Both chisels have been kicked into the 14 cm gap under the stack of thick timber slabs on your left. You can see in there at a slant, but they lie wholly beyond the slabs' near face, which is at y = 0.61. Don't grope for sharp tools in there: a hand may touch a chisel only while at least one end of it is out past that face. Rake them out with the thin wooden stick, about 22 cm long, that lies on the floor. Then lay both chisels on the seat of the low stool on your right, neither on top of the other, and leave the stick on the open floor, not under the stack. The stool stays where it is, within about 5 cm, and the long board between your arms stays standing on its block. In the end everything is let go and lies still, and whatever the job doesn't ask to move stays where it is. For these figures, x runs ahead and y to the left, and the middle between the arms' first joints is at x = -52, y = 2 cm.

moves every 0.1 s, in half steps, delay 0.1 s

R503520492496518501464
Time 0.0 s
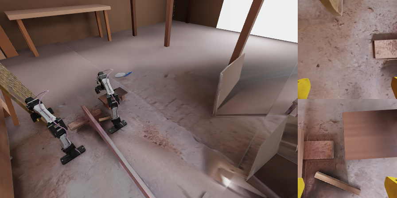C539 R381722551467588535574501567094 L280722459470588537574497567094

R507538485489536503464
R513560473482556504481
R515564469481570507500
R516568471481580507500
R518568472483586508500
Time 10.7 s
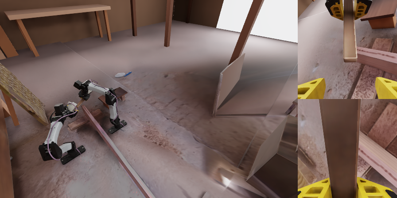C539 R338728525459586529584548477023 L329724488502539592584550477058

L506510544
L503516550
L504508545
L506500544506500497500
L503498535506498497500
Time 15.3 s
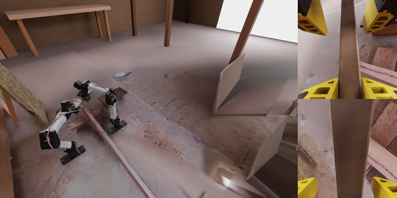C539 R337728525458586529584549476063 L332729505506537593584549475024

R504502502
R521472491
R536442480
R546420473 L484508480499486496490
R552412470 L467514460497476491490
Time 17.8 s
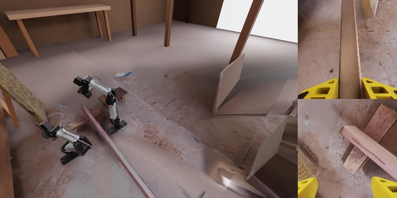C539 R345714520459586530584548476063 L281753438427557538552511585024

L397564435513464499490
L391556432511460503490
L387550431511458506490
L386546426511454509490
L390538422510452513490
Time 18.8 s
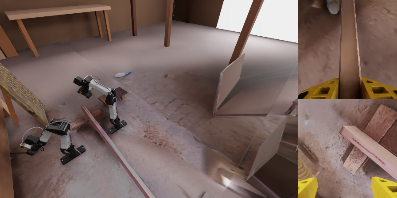C539 R345714520459586530584548476063 L247779411424565500500500600024

L436494447500456514490
L446502452500458511490
L466500464501468507490
L478498474500478506490
L491496484500488506490
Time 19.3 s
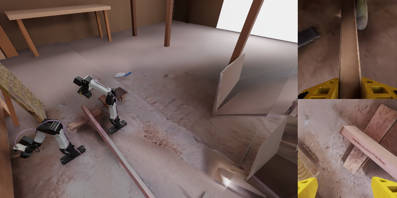C539 R345714520459586530584548476063 L237780404423561483479500598024

L493498490500492503490
L496502493500494503490
L496502493499494501490
L497504494
L497504497
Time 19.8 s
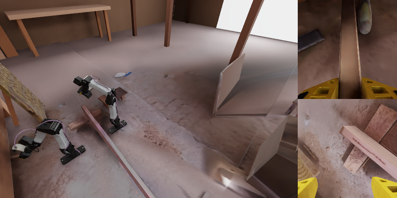C539 R345714520459586530584548476063 L236779402422560480475500597024

hold
hold
hold
hold
hold
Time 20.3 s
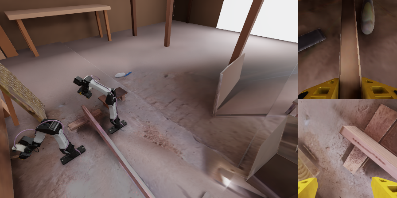C539 R345714520459586530584548476063 L236779402423560479474500597024

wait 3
L484520498501498499490
L468540498501494499490
L456556497500492500490
L455558496500490503490
L462542495501492504490
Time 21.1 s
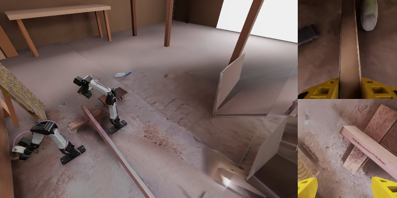C539 R345714520459586530584548476063 L231787402425562478472501596024

L468528492501492504490
L473518498
L480524505501496499490
L477520522
L472516537
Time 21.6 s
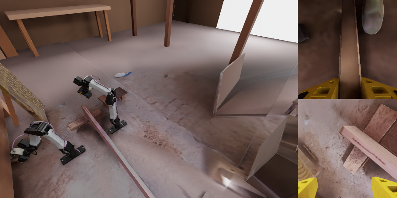C539 R345714520459586530584548476063 L224793402424561475469500595024

L482514533500508494490
L495514521500516494490
L507516507500520492490
L510516507500526492490
L511516509502530493490
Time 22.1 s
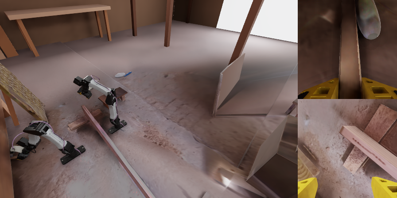C539 R345714520459586530584548476063 L219793407423560479474500596024

L512516513500534494490
L514516517500536494490
L516516520500538494490
L518514519500538494490
L521516519500538494490
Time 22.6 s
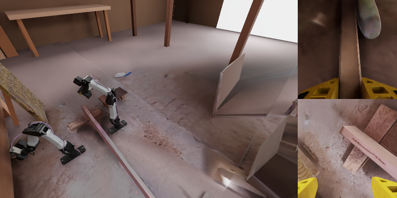C539 R345714520459586530584548476063 L219793407421560490488500599024

L519514520502538493490
L519514520503540494490
L520512527504540493490
L523512533504540493490
L531512550504532493490
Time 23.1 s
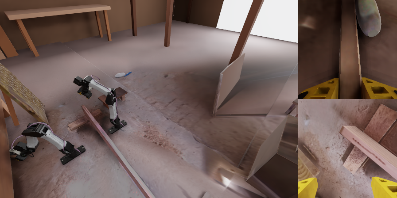C539 R345714520459586530584548476063 L219794408420561502504502600024

L536512567504524493490
L545512576503516494490
L550510588503514494490
L552508583504510493490
L550508573503506492490
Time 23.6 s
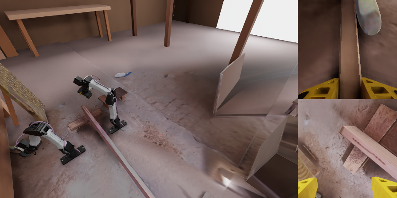C539 R345714520459586530584548476063 L222794419421560510513502599024

L548508565503502492490
L546508561502500493490
L541502544502500496490
L537496528
L537466492503498500490
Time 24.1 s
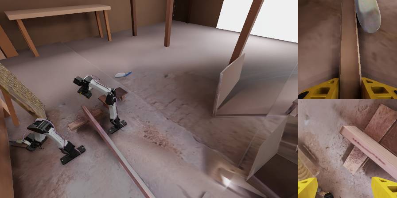C539 R345714520459586530584548476063 L227794432421561512515501599024

L539436466503496503490
L552414442501494501490
L564410428501492499490
L577454421500494492490
L587500426499496484490
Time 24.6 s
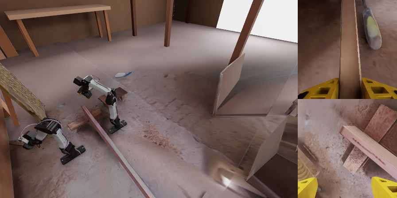C539 R345714520459586530584548476063 L232775425416553508510500600024

L590536429498500477490
L575542454499502479490
L568528455500504486490
L566518454500504492490
L574518441500502492490
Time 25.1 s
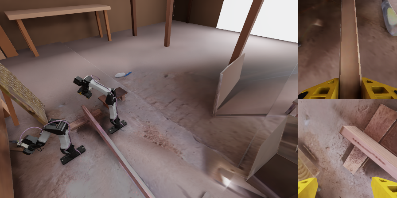C539 R345714520459586530584548476063 L243775411418557503504500600024

L562516458500504492490
L562518463500506492490
L566522462503506492490
L575522448503504492490
L560522468503506492490
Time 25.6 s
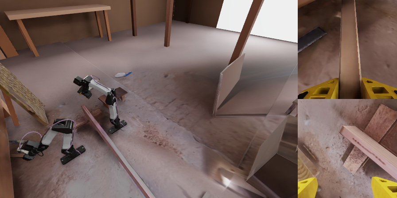C539 R345714520459586530584548476063 L252774397418557497497501600024

L559520475504508493490
L563524473506508492490
L573522458506506492490
L559520475504508493490
L557520482506510494490
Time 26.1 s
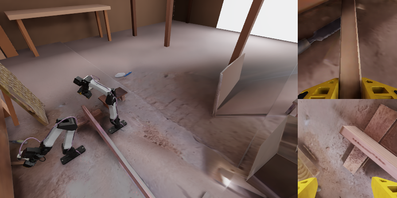C539 R345714520459586530584548476063 L262774383419558491490502600024

L556514477506510497490
L562512463506506500490
L546508476506508500490
L540504478507510502490
L542502474506508503490
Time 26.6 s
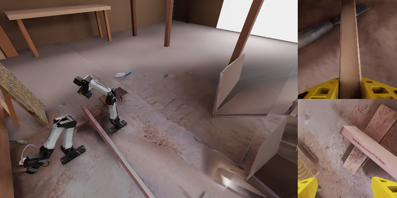C539 R345714520459586530584548476063 L273776372421560488486501599024

L553502460506504503490
L540502478506506503490
L539502480507508504490
L540502476507506504490
L548504463508502506490
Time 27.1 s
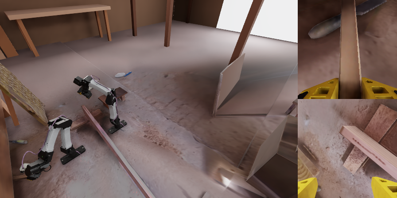C539 R345714520459586530584548476063 L282777360422561484481502598024

L546504464506502506490
L537502476507506507490
L530500485507508507490
L521498496508508509490
L517498503508508509490
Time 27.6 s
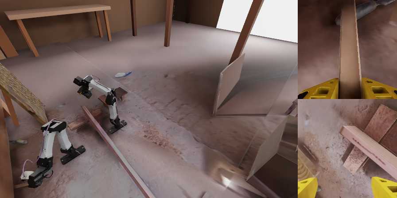C539 R345714520459586530584548476063 L291778349424562480476503597024

L511498509510506510490
L510498510510506510490
L508496512510506510490
L507496510510504510490
L505496511510504510490
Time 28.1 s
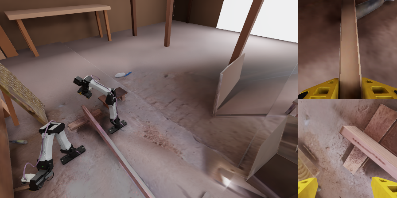C539 R345714520459586530584548476063 L295779344424562479476504597024

L505496511511504512490
L502496514511504512490
L501496518511506512490
L496496525511506512490
L496496525511506512490
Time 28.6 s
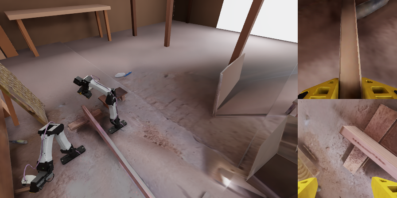C539 R345714520459586530584548476063 L296779342424562478475504597024

L494494525511504512490
L495494524511504512490
L495496521511504509490
L497498517508504506490
L497498511504502504490
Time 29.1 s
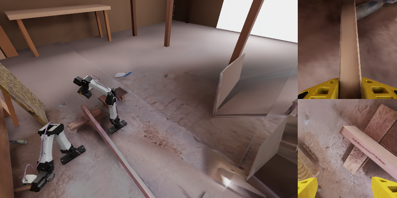C539 R345714520459586530584548476063 L296778344422560482477500597024

L497498506
hold
hold
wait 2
L506506472499502499490
L513512444499506499490
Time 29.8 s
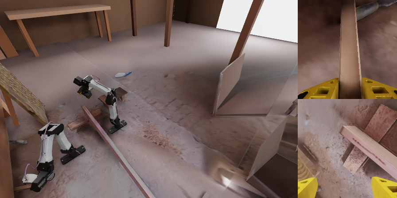C539 R345714520459586530584548476063 L296778345421559483478498598024

L516518418499508499490
L518520411499512499490
L509512445497512500490
L494530476500510500490
L479548498501506501490
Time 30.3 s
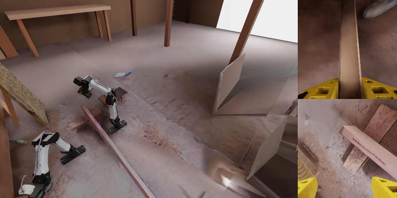C539 R345714520459586530584548476063 L299782330421559485481499598024

L474560502501504499490
L474564502
L477554502500502494490
L483548497499502493490
L487536501500508492490
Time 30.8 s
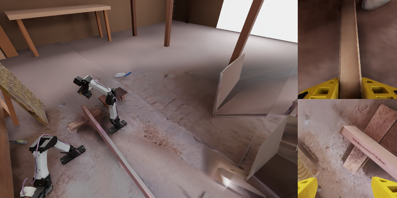C539 R345714520459586530584548476063 L295790330420559488484498599024

L490528510500516492490
L490520515502522493490
L488512517499526493490
L485512522500530494490
L485512531503532494490
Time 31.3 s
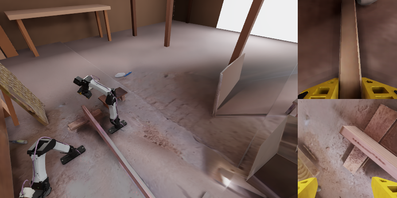C539 R345714520459586530584548476063 L293793330420560494492500600024

L484512535504532496490
L482512545507534496490
L474514557510534496490
L469512563510534496490
L460510571509528497490
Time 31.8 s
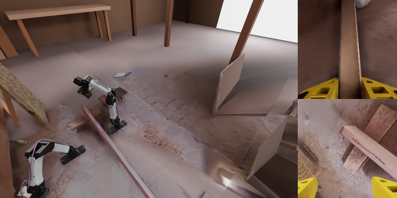C539 R345714520459586530584548476063 L291793333421561506509503600024

L454508574509524497490
L453508578509518497490
L453504578506514497490
L450502578504512496490
L449502574504510496490
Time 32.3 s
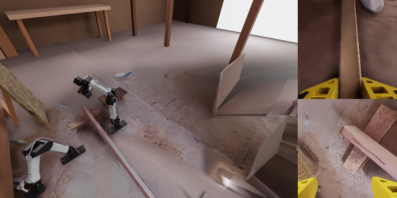C539 R345714520459586530584548476063 L282794345422561517522500598024

L454502568502508496490
L457502565502504496490
L470502567
L480502569
L494504569
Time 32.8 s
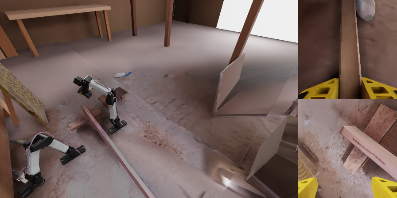C539 R345714520459586530584548476063 L274794358423560522526499596024

L500502566
L505502564499496496490
L508504567499496496490
L510504568499496496490
L508506567499496496490
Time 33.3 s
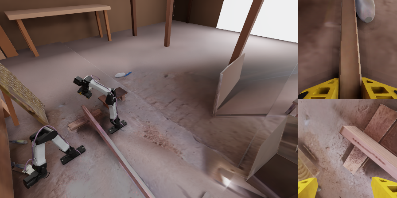C539 R345714520459586530584548476063 L274794372423560521525498597024

L508504564499496496490
L507502560499494496490
L502476526499496499490
L496452493500496503490
L493432479
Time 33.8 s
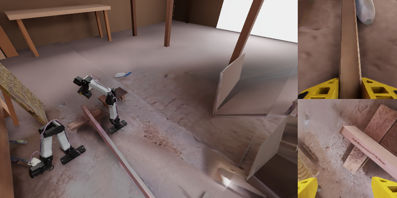C539 R345714520459586530584548476063 L276791383422560519523499597024

L493420484
L499442496
L504472507506500497490
L507498510509500495490
L506502506506500494490
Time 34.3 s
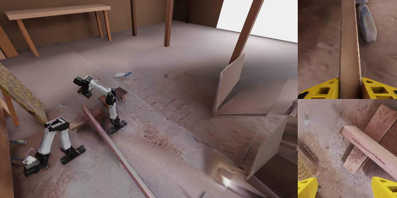C539 R345714520459586530584548476063 L274781380421558518523501597024

hold
hold
L499496496
L497496494
L499498496
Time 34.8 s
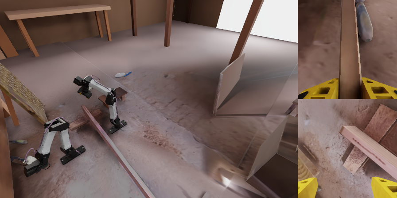C539 R345714520459586530584548476063 L275781381422559520523497597024

hold
hold
hold
L506498527499510501490
L513494557499522501490
L512492563500522500490
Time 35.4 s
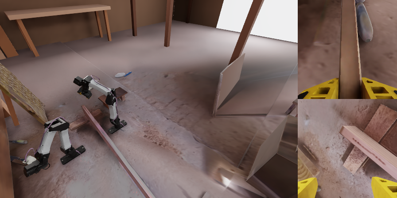C539 R345714520459586530584548476063 L275780381422559520524499597024

L516500581503528500490
L520512597506532500490
L525520611507536499490
L528522614507538499490
L525522611507538499490
